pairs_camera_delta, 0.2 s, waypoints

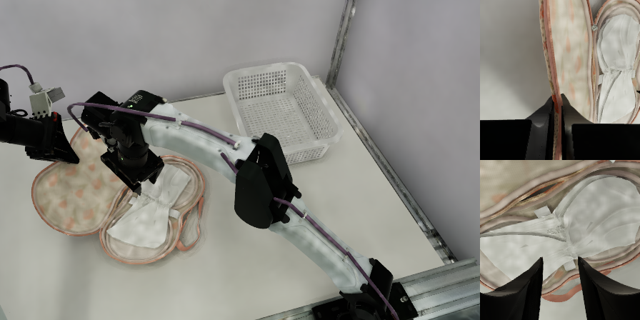R -222 56 762, -29 43 86, 62 -60 51, 40. L -392 -6 781, 48 15 86, 88 -6 -48, 4. Camera 724, 0 -64 -77

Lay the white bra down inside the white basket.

R: position x=+2 y=+5 z=+2 rotation rx=+0.3 ry=+1.1 rz=+0.0 grip=+1 | L: position x=+0 y=+0 z=+0 rotation rx=+0.1 ry=-0.2 rz=+0.8 grip=-4
